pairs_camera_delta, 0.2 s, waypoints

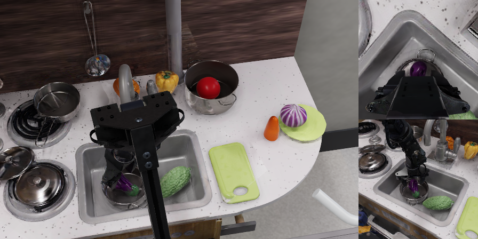R -117 108 1035, -20 48 85, 64 -59 49, 41. Camera 920, 0 -63 -78

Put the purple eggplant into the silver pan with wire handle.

position x=+1 y=+6 z=+4 rotation rx=-0.5 ry=+0.1 rz=-0.3 grip=-1
